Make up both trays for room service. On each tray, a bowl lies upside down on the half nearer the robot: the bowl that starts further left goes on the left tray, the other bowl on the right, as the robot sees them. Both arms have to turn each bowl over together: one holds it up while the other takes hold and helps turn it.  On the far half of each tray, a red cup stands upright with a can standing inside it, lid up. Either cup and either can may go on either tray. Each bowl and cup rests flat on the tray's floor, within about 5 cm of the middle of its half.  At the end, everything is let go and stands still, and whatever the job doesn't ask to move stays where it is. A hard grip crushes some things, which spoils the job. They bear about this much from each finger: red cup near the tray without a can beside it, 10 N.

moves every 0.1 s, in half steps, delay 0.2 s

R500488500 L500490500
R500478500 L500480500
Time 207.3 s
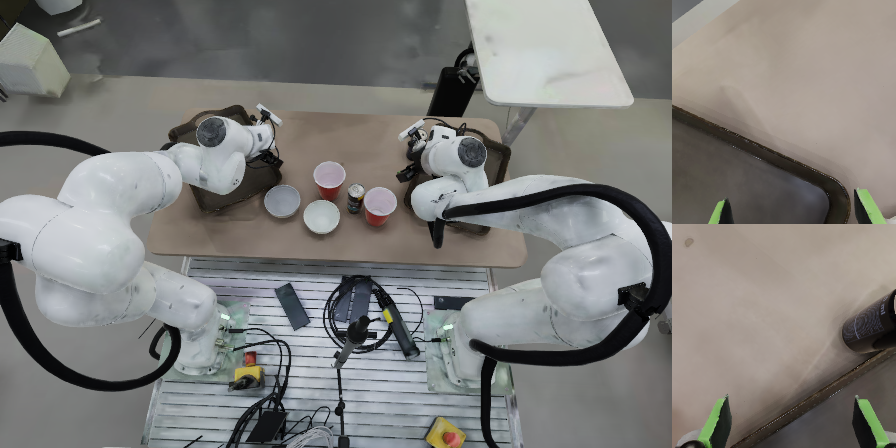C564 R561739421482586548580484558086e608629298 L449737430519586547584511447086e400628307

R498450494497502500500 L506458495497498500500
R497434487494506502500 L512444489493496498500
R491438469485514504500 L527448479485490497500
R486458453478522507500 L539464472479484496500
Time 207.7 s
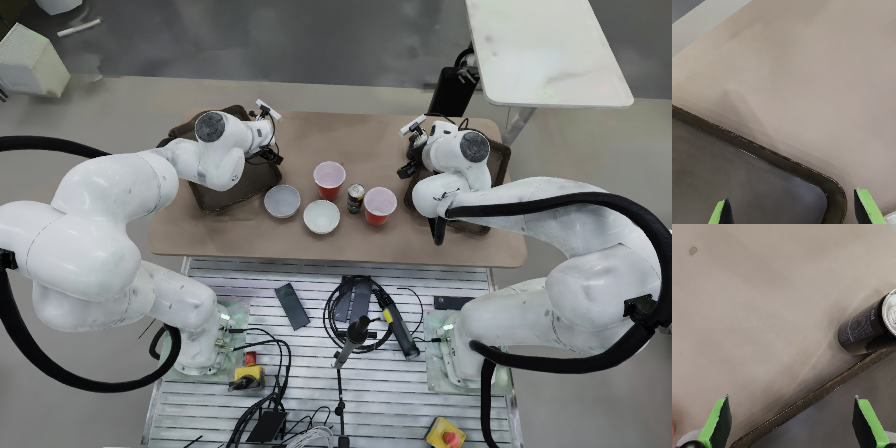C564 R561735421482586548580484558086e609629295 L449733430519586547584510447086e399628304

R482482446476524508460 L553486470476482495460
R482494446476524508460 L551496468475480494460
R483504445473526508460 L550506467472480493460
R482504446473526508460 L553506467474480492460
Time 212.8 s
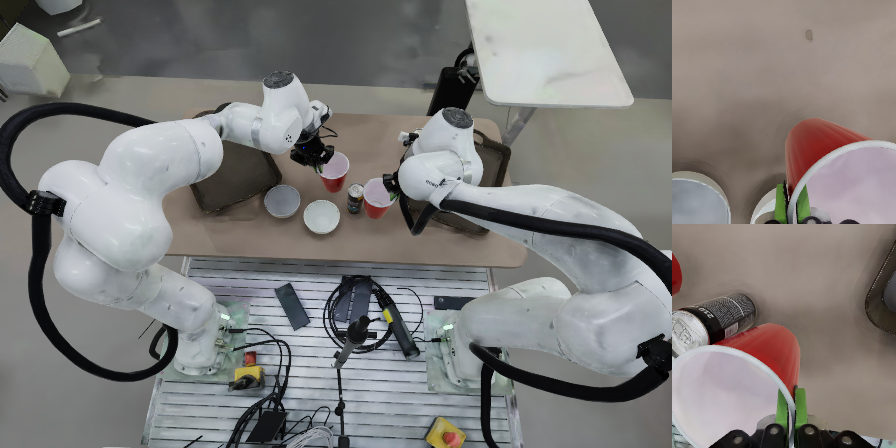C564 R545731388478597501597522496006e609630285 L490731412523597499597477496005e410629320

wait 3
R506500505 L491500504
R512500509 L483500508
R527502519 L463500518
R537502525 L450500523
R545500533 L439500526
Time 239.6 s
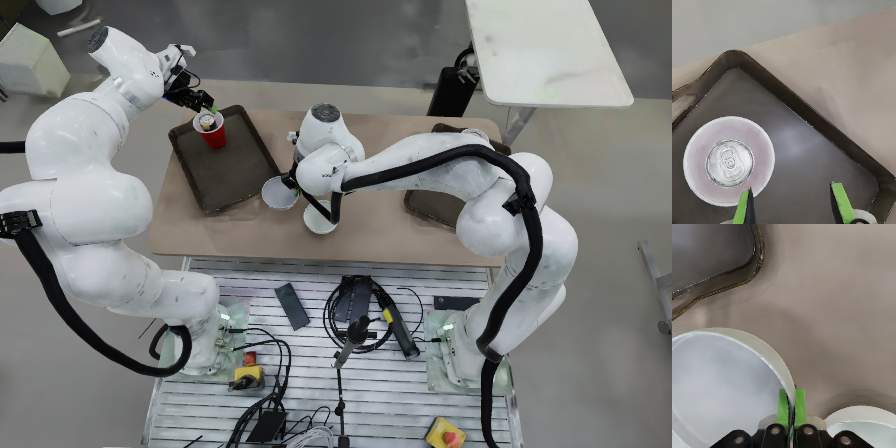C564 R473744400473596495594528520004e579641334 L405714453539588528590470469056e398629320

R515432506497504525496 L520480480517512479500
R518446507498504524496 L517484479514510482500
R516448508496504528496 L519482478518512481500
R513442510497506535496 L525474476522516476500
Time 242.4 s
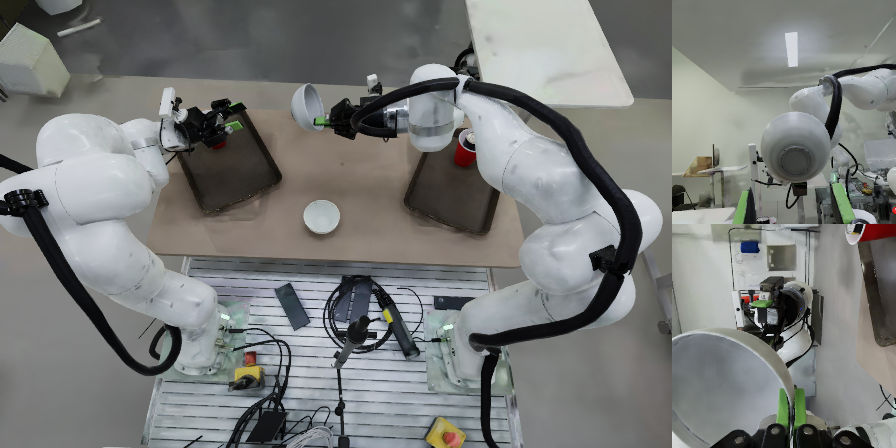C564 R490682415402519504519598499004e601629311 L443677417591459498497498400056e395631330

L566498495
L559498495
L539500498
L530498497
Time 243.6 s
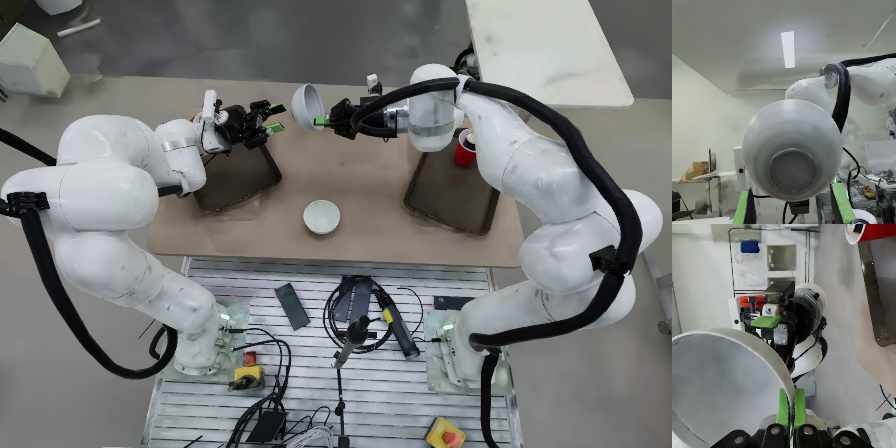C564 R490682415402519504519598499004e601629311 L469677416591458496496500400056e399630327

L516498498
L509498498
hold
hold
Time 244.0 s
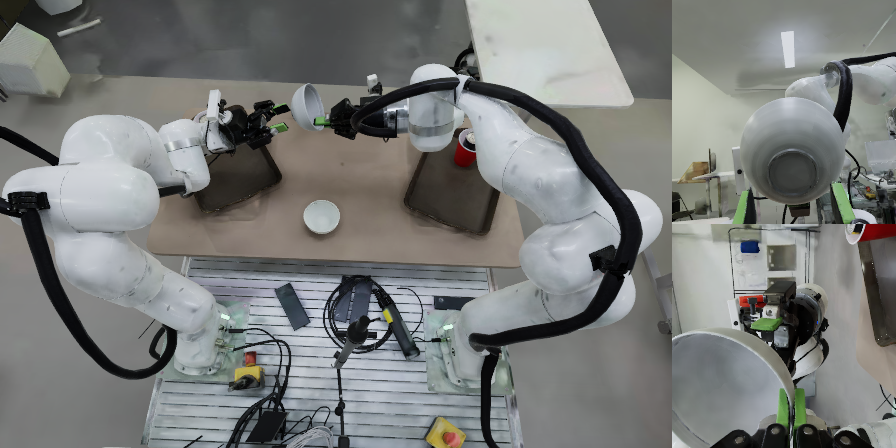C564 R490682415402519504519598499004e601629311 L472677416591458496496500400056e400630327

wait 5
L509494498
L519488498
L527484499
L528484501
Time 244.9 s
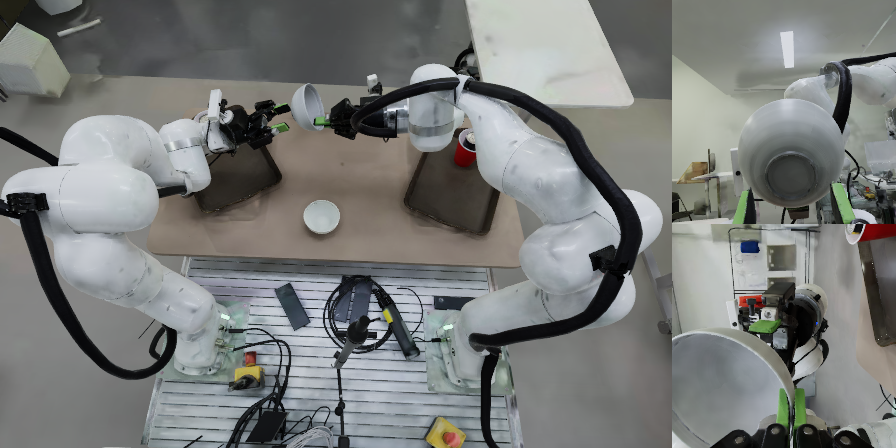C564 R490682415402519504519598499004e601629311 L473676415591458496496500400056e399630327

L521488501
L517490502
L510494503499500498460
L508496501499500498460
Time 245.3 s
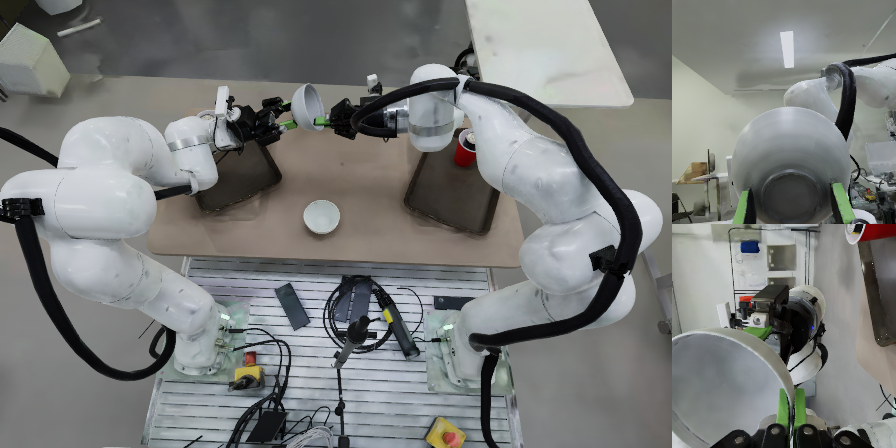C564 R490682415402519504519598499004e601629311 L478673415591458496496500400056e399630325

L506498501500500500460
R493504498 L507498500500500500460
R493504498 L507498500500500500460
R493504498 L507498500500500500460
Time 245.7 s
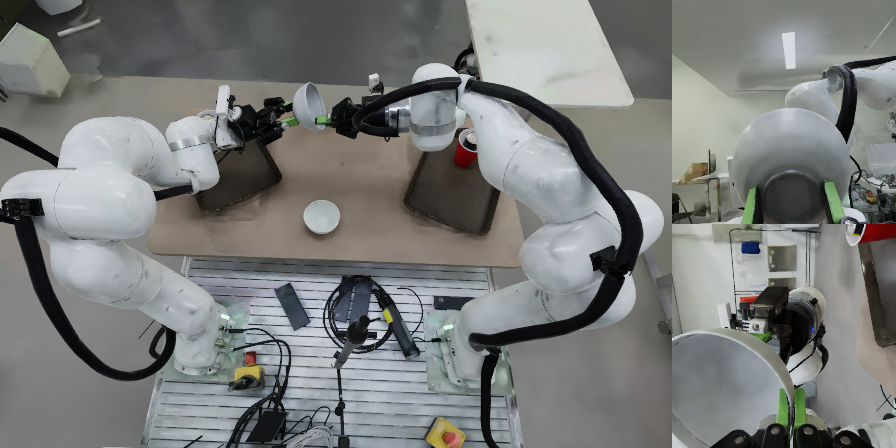C564 R490682415402519504519598499004e601629311 L479673415590458497496499400045e399630324

R489504498499500506496 L504498499502500506490
R483506498501500512496 L503496500501500512490
R474508499501500524496 L497494500501500524490
R467508500501500532496 L496494501501500532490
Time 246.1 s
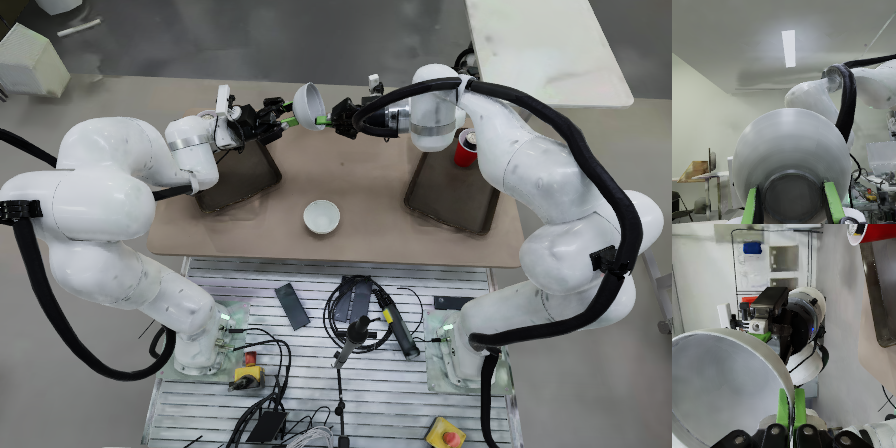C564 R490682415401517504517599499004e601630312 L478673415591460497496500400045e399629323

R462508499502500536497 L493494500502500536490
R462508499501500534497 L493496500502502536490
R462506499503500533497 L494496502503502533490
R464504499503500530497 L496496501503502530490
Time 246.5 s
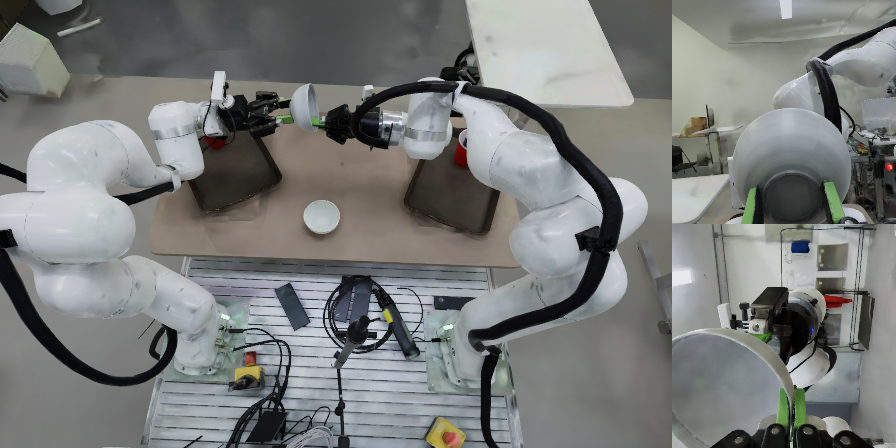C564 R486683415400497504497600500004e599631318 L476672415598478497497499400045e394629314

R473504498500498520496 L500498500501500522490
R475502497501498514497 L502500499501500517490
R476500498503500513497 L502498499501502514490
R473502498502500516497 L502500499501502517490
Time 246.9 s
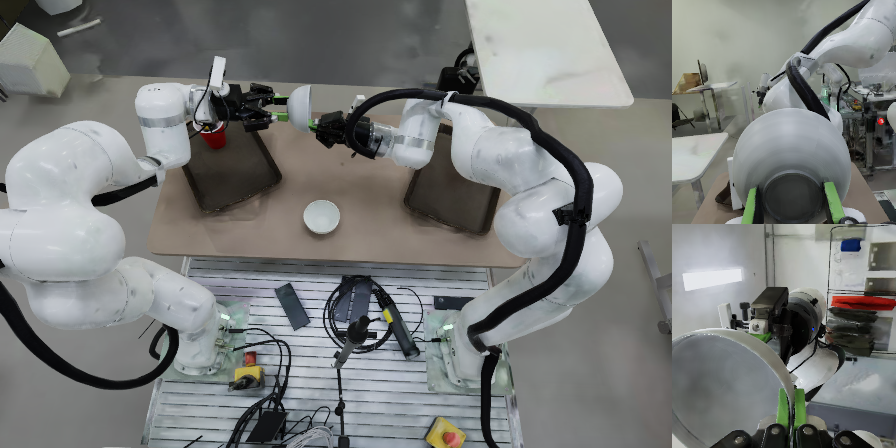C564 R480684416403474504474597501004e595634328 L473671416600501496496500400045e392629307

R475502497501500514496 L502502499499502516490
R480500497500500510496 L504502499500500510490
R480498497502500509497 L504500499500502510490
R479500499500500510497 L504500499501500512490
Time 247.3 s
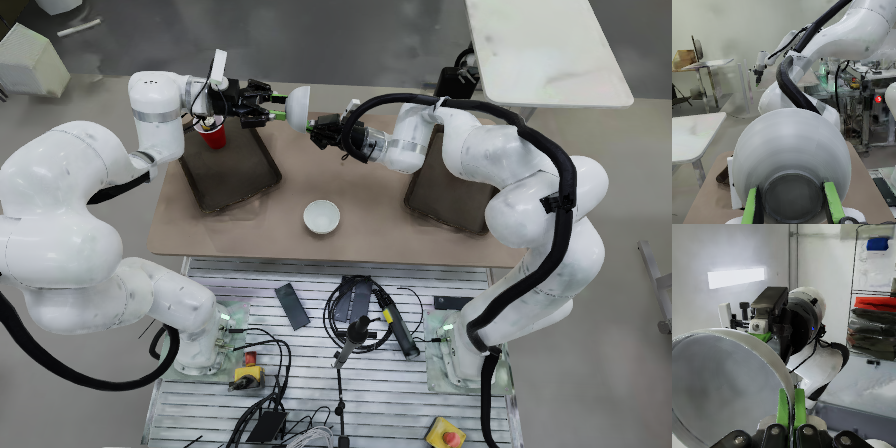C564 R478684416407464504464593501004e593636333 L472670416599511496496500400045e391629304

R480500497500500507497 L504502499500500510490
R485502497 L506504498
R489500498 L510504500
R490500497 L510504500
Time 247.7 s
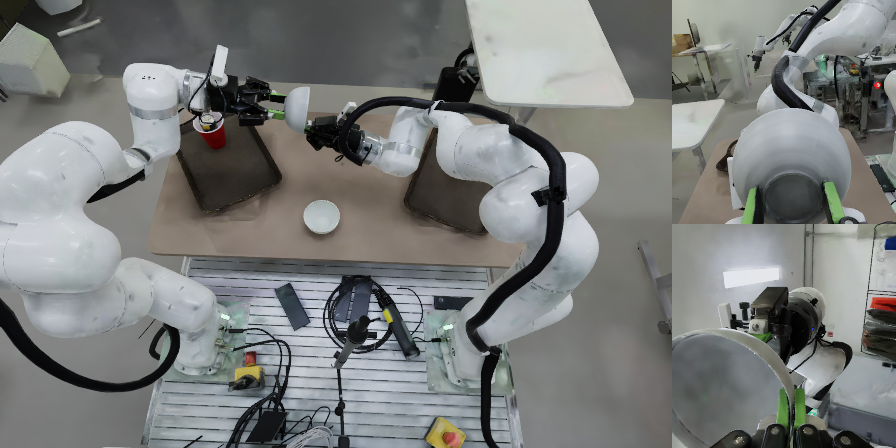C564 R476684416409459504459591502004e592638336 L471670415598517496496500400045e391629303

R490500497 L510504500
R490500497 L510504500
R490500497 L510504500
R490500497 L510504500
R490502497500500500526 L510504500
R492502499500500500526 L510504500
R493502498500500500525 L510504500
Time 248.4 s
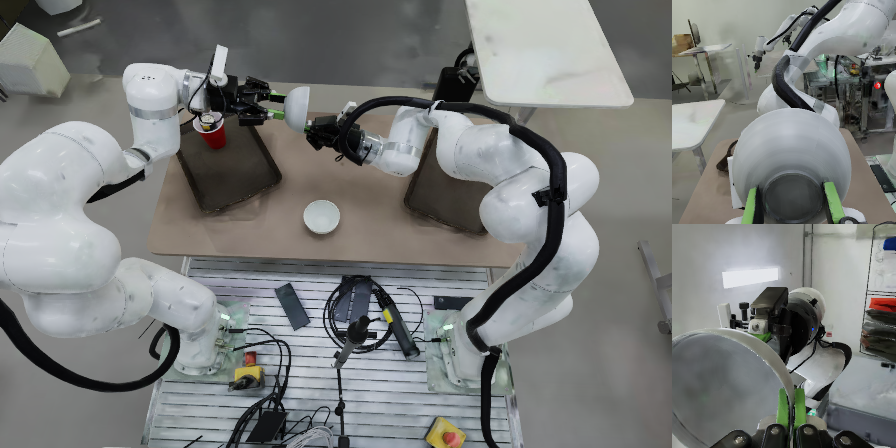C564 R476684416409459504459591502005e592638336 L471670415598517497497500400045e391629303

R501504504500500500515 L498498504
R507504502500500500506 L494496499
R510504500 L496498498
R532512499 L479494499
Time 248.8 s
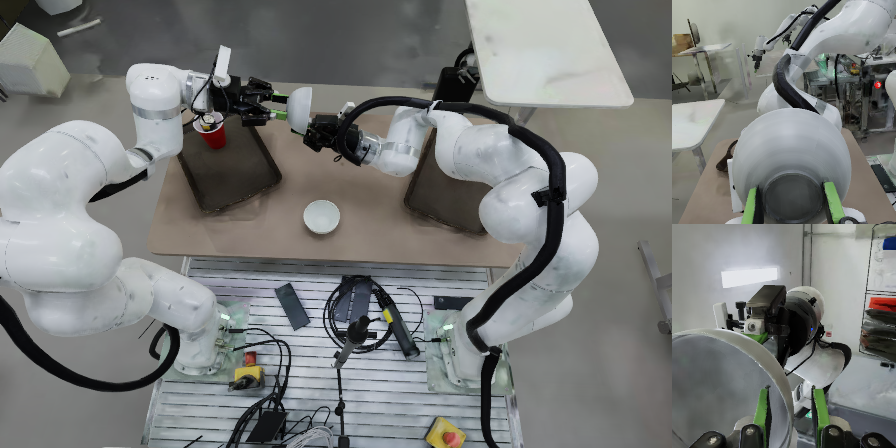C564 R475684415409459504459591502031e591638336 L472670416598517496496500400045e391629303

R549518495503500500500 L460488500498500501490
R565518493512504499500 L447504503493492510490
R565512493517508499500 L448526504489486521490
R561500491524512499500 L460544503487482525490
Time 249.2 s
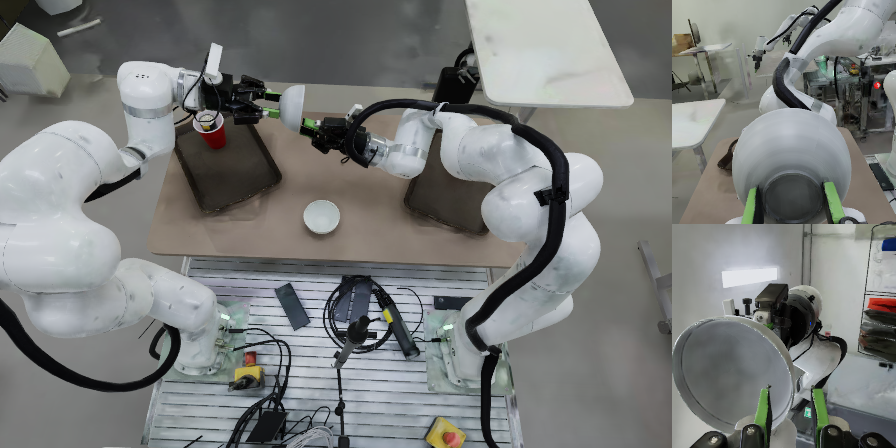C564 R480686416409459504460591502030e593638336 L468669416598517496497499400045e391629303

R557496489533514500500 L467550503485480527490
R550492490534514499500 L471556505486480528490
R547490492532514499500 L470554503485480529490
R546490490532514499500 L466552505483480528490
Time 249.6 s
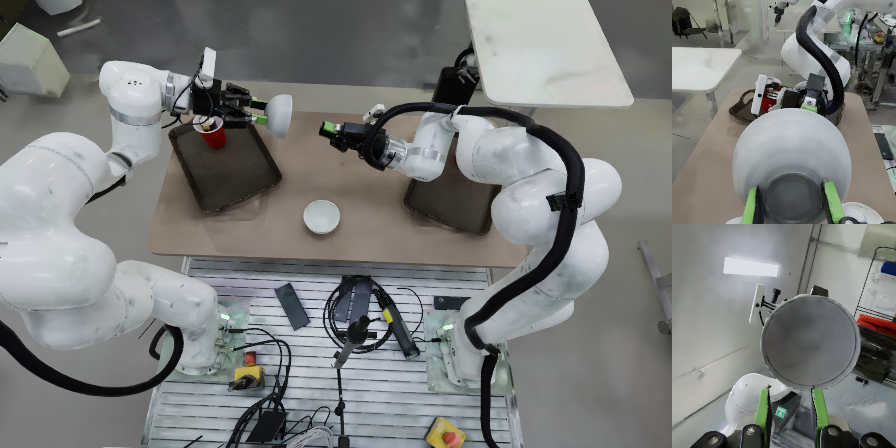C564 R494687415409459504462588527030e597635332 L458679417593537507512489401045e391630296

R547490489534514499500 L466554505485480527490
R548490491533514500526 L466554505485480527490
R547490492532514499526 L467554503485480529490
R546490490532514499524 L465552504485480529490
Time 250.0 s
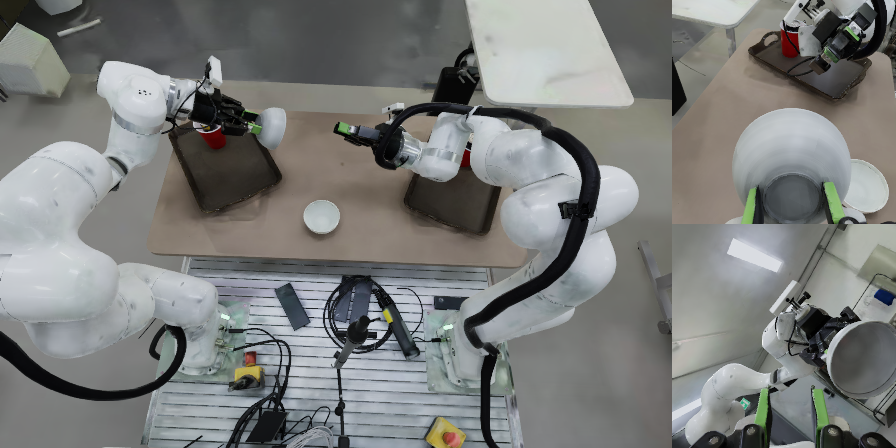C564 R504685414409459504467578553031e600633328 L450690419582556515530481406045e393631292

R547490492533514497515 L466552505485480527490
R548492491533514500506 L466554505485480527490
R548490491533514500500 L466556505485480529490
R546490490533514500500 L466554508485480529490
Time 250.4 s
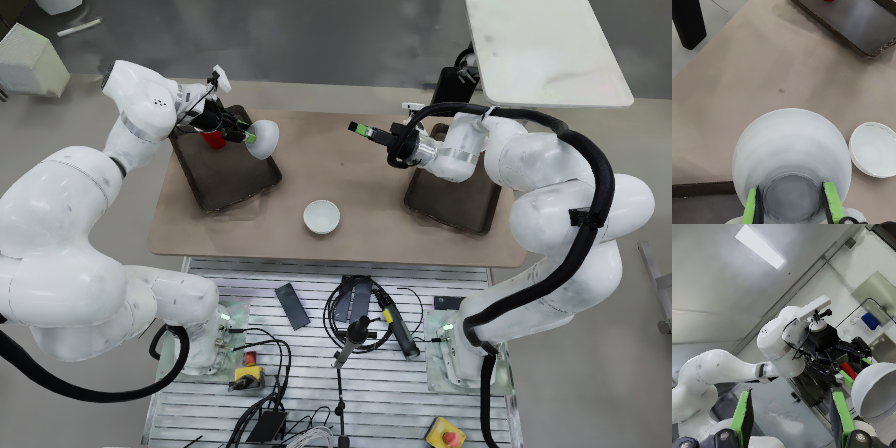C564 R512683413409459505474565571057e602632324 L444700419568571518545478413045e396631291

R547490492533514497500 L465552507486480528490
R546490490533514497500 L463554508486480528490
R547490489532514499500 L466552505483480528490
R546490490533514500500 L465552507483480528490
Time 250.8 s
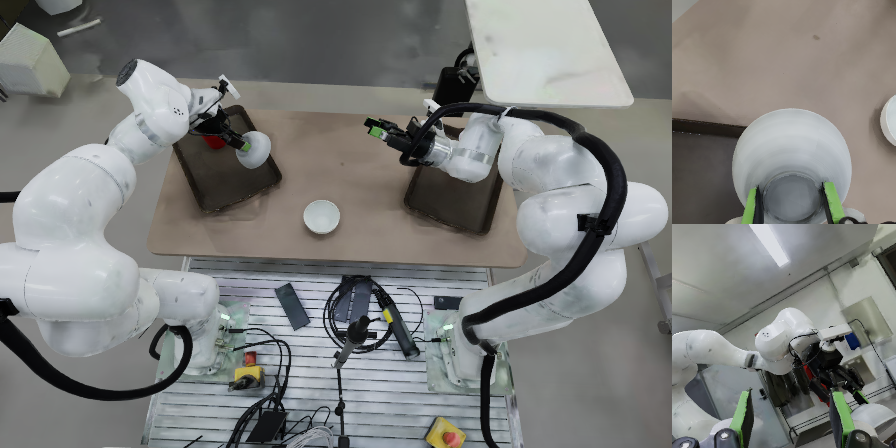C564 R523680412409458504485542590057e605631321 L436713421547587517564481425045e400630293

R547492492533514500500 L464552509486480528490
R547492492533514500500 L466552508486480528490
R546490490532514499500 L468554507483480528490
R536492491524512499500 L467556510487482525490
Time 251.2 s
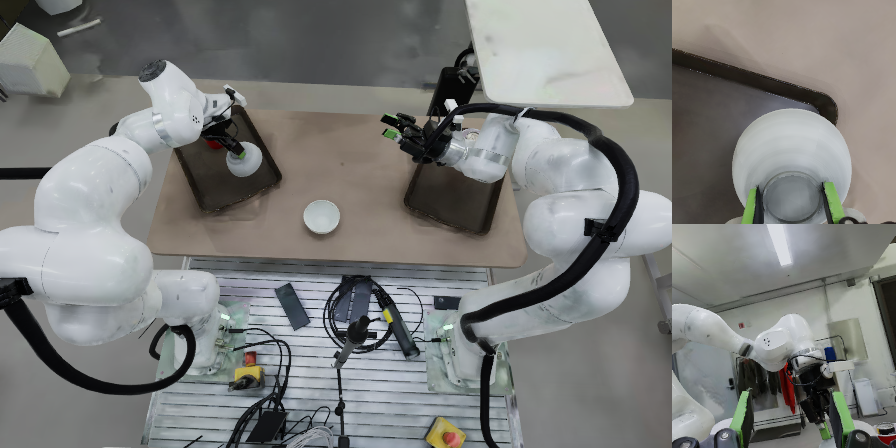C564 R533678411409458504496518598057e607630318 L428725421526596512577487438045e404629300

R527494492519508498500 L470558507488486524490
R512500493510504500500 L478560504492488519490
R505500496 L484554505493490513490
L489536506496494508490
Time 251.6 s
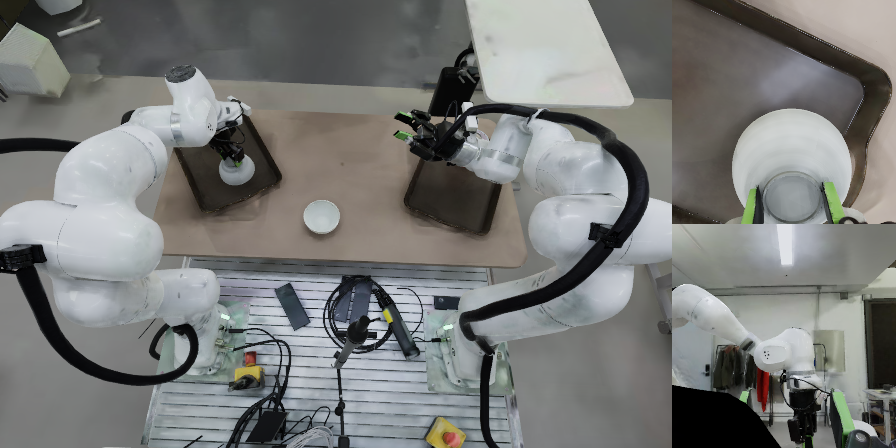C564 R540676410409458504504501600057e609630316 L422737422507600503586495449045e406628309

L494528505
L497524502500498503490
L496530501
L498526504
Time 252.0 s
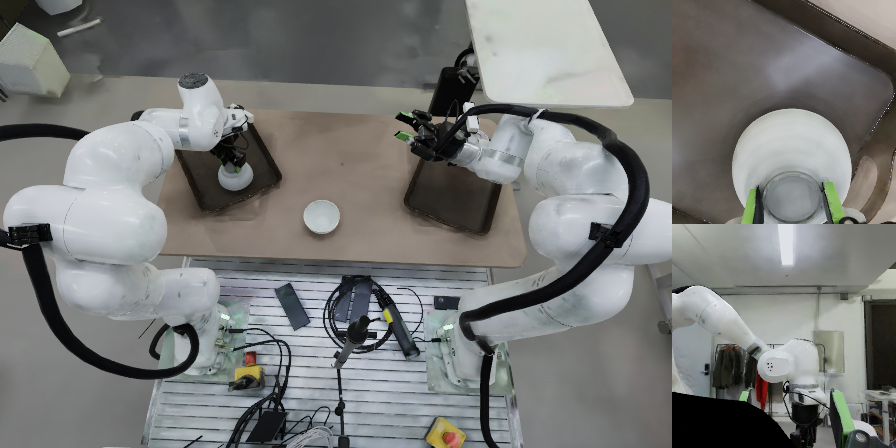C564 R540676410409458504504500600057e609630316 L420744423502600501588498453045e406628315

L500518503500498503490
L498510501
L500510503
L500512503
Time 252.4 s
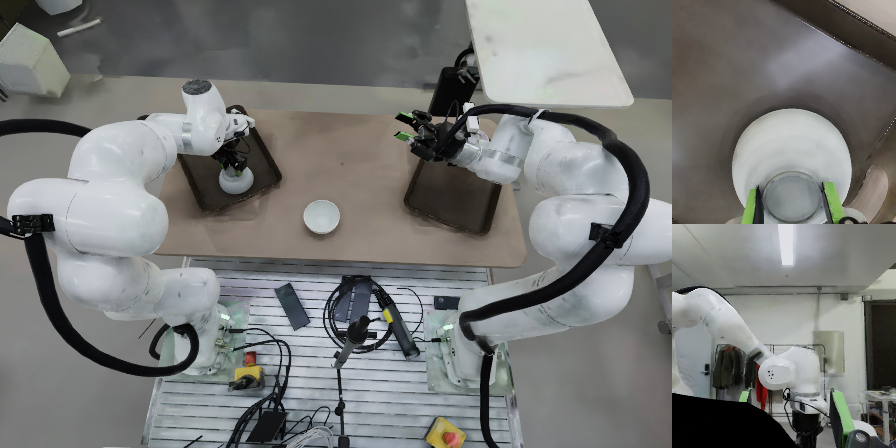C564 R540676409409458504504500600057e609630316 L419749422501600500589499454045e406629318

L500518503
L498514501
L500510500
L500510500
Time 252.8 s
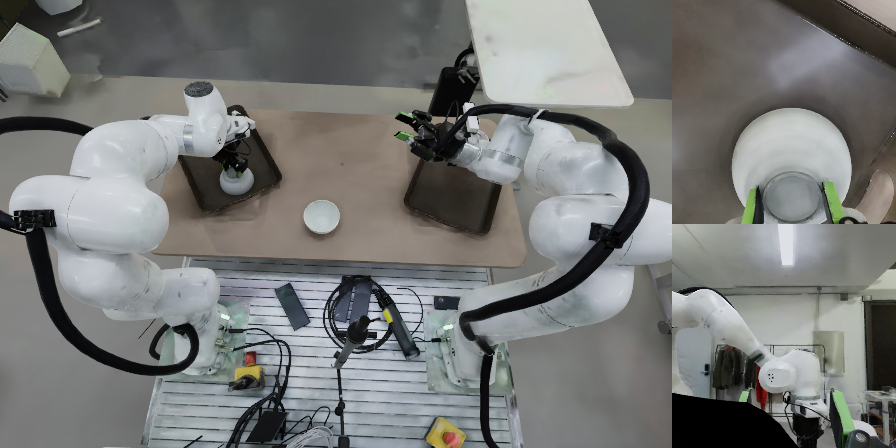C564 R540676409409458504504500600057e609630316 L419751423501600500589499454045e406629320

L500510500
L500510500
L500510500
L500510500
L500510500
L500510500
L500510500501500502514
L500512500501500502513
L500510500500500500513
L500506500500500500508
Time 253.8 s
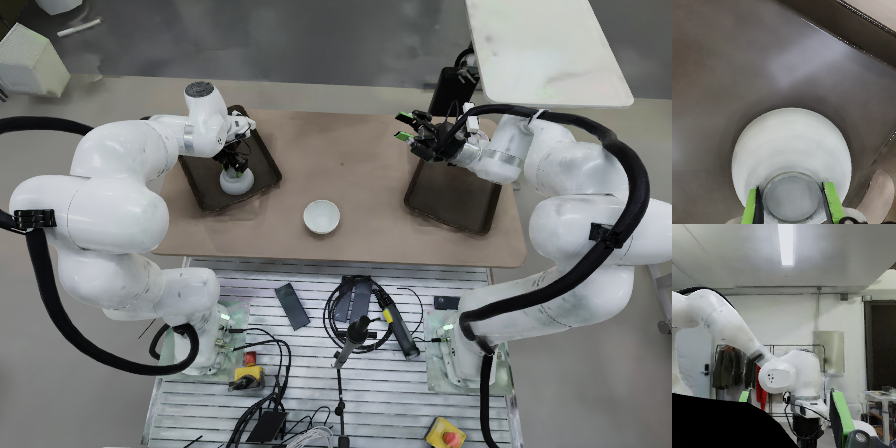C564 R540676409409458504504500600057e609630316 L419752423500600500589500454045e406629320

L500484500
L502466499
L516448488499498498500
L530442477499494496500
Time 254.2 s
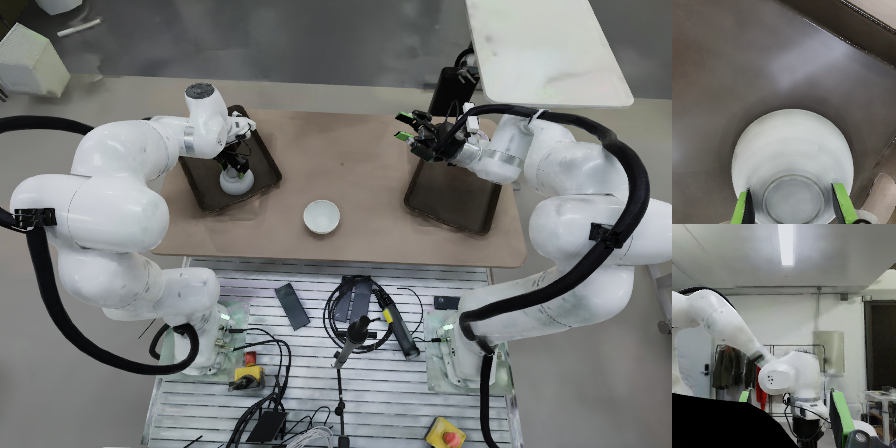C564 R540676409409458504504500600057e609630316 L419751423500600500589500454058e406629319

L546464465498490494500
L551486458498490494500
L556506458498490494472
L554504459500488493472
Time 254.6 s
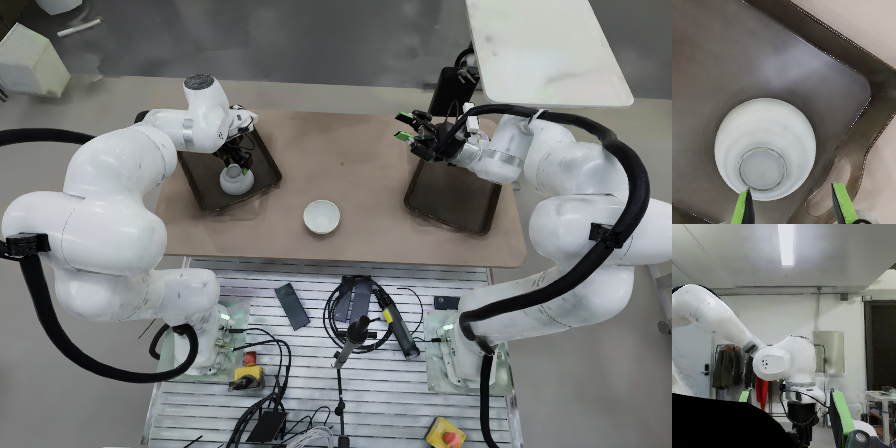C564 R540676409409458504504500600057e609630316 L426742418503600499591497459058e407628310

L554502459500488493474
L554504459500488493484
L555504460498488494493
L552506460498490494500
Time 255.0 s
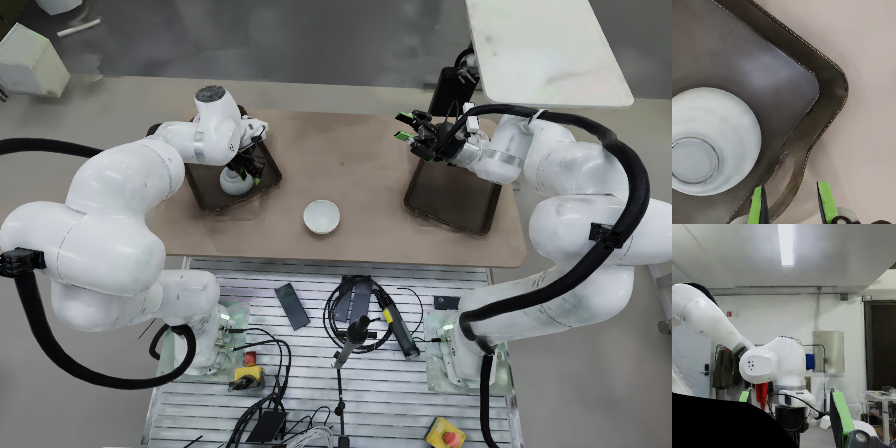C564 R540676409409458504504500600057e609630316 L436743410507600499594493466038e408629305

L552504460500490493500
L554504459500488493500
L556504458500488493500
L555504460498488494500
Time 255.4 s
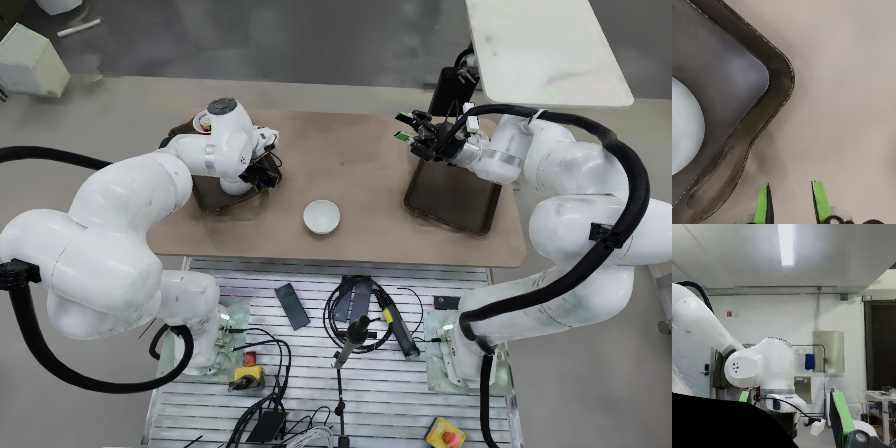C564 R540676409409458504504500600057e609630316 L448744402512599498596488474030e408629300

L552506460500488493500
L554504459500488493500
L554504459500488493500
L548504464499490496500
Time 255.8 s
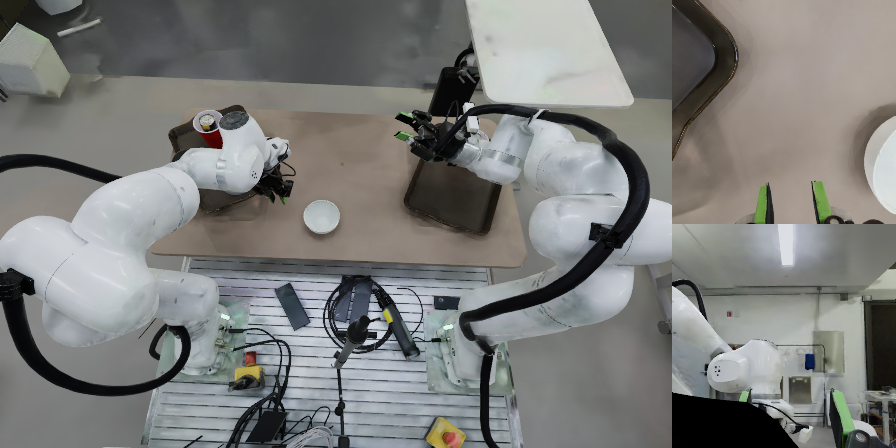C564 R540676409409458504504500600057e609630316 L459746393517599498597483483030e408630295

L531502479500494497500
L524502482500496497500
L524500482499494496500
L524502482499494496500
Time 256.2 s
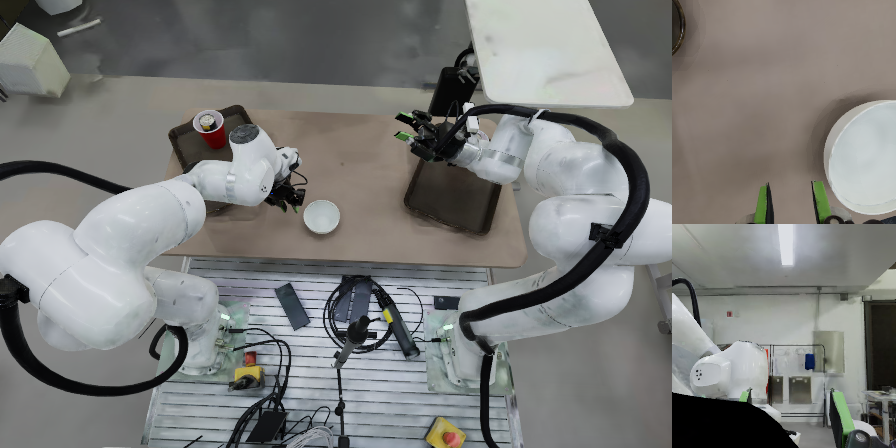C564 R540676409409458504504500600057e609630316 L469747386521598499597479490030e407630292

L519500485
L514500489
L511500492500498500500
L510500493500496497500
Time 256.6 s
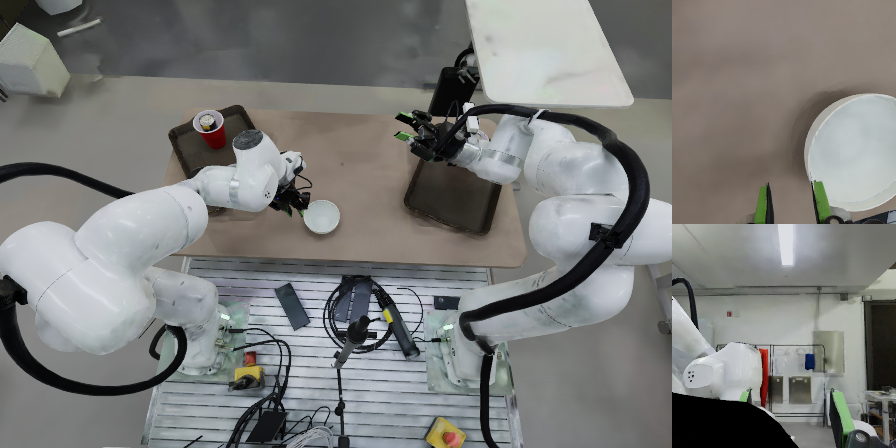C564 R540676409409458504504500600057e609630316 L474747382523597499597477493030e407631291

L511500492
L513500490
L511498492500498500500
L506498495
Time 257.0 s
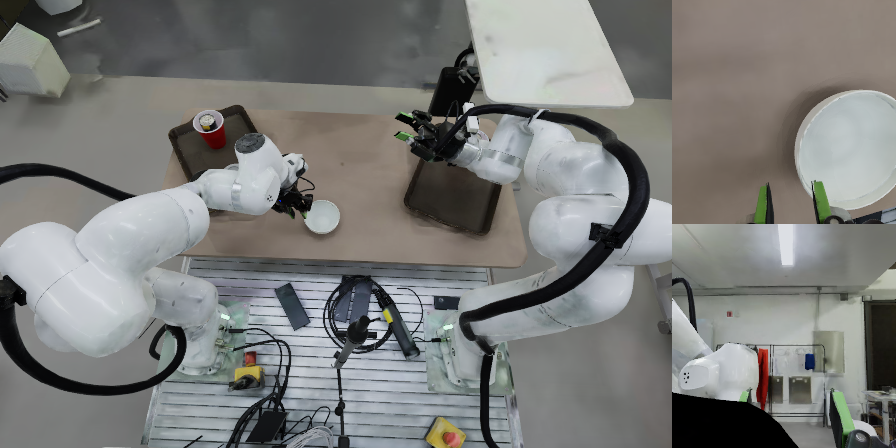C564 R540676409409458504504500600057e609630316 L475747381524597499597476495030e407631290

L503498498
hold
hold
L505508506
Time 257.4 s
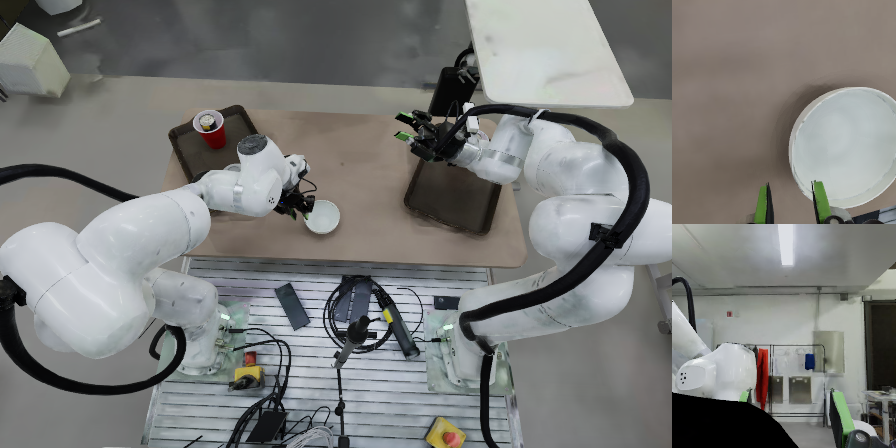C564 R540676409409458504504500600057e609630316 L477747380524597499597476496030e407631291

L508516514
L512530519
L512538519
L510538513
L510534510
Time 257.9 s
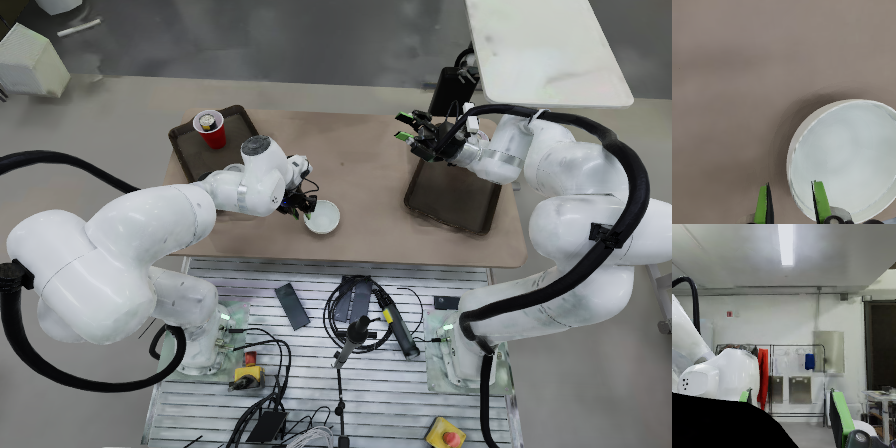C564 R540676409409458504504500600057e609630316 L478751382524597499597476496030e409630296

L505518506500500500470
L501508504500500500470
L500500503500500500472
L500500500500500500481
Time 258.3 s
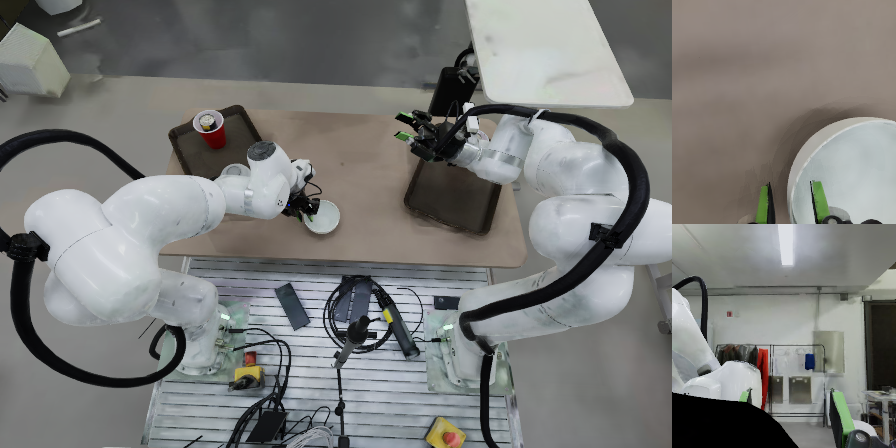C564 R540676409409458504504500600057e609630316 L480757384524597499597476496028e411629303

L500492500500500500490
L500486500500500500495
L501458502499500498495
L501436502499500498495
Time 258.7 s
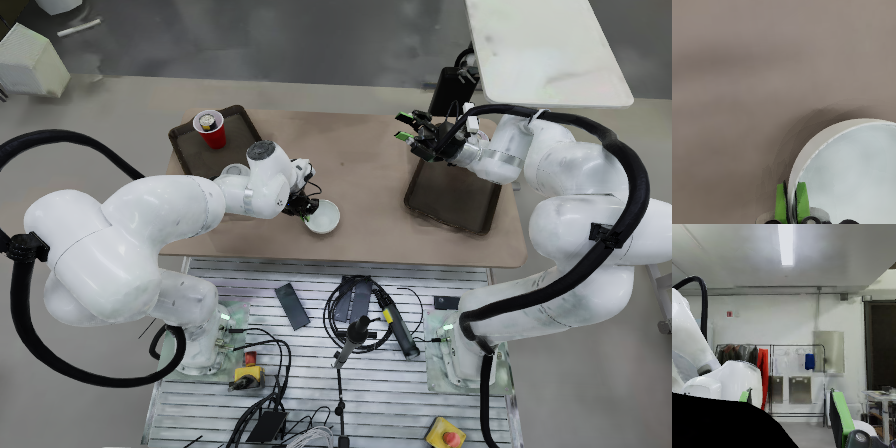C564 R540676409409458504504500600057e609630316 L480756384524597499597476496005e411629302

L500452500
L502458503500500493495
L508450511499500486495
L512426516499502483495
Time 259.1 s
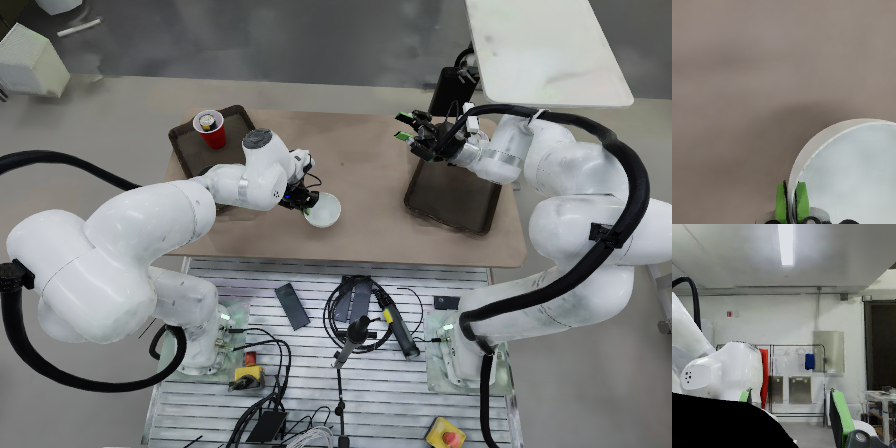C564 R540676409409458504504500600057e609630316 L480747384525597499597475496005e408630295

L507454502498502491495
L513464510498500484495
L520454520498500474495
L520442523499502473495
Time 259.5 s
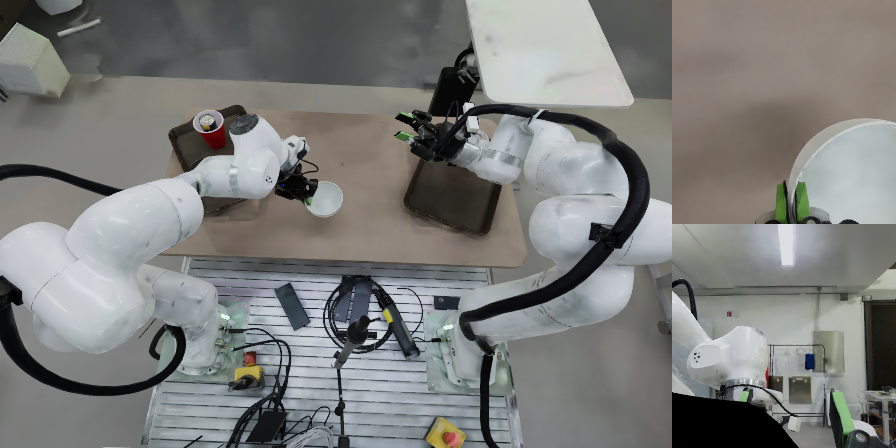C564 R540676409409458504504500600057e609630316 L483735387535594499594465496005e405630291

L521446517498502474495
L527444522499500468495
L520458520499500476495
L519460518497502477495
